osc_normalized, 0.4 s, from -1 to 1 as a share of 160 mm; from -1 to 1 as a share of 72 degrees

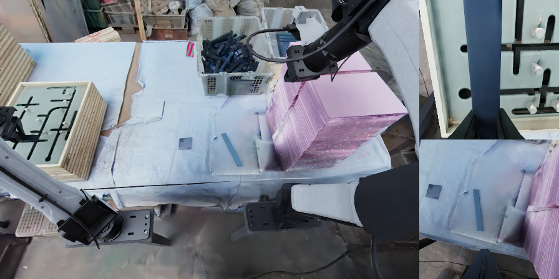R 283 -231 444, 42 15 -89, 22 -97 -6, 0. L 274 547 234, 5 7 -100, 100 -2 5, 17. Camera -74 0 768, 50 -7 -86, -7 -100 4

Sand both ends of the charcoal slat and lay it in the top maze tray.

[-0.023, -0.095, 0.140, -0.009, 0.001, -0.062, 1.00, -0.007, 0.006, -0.184, -0.004, -0.001, 0.006, 1.00]
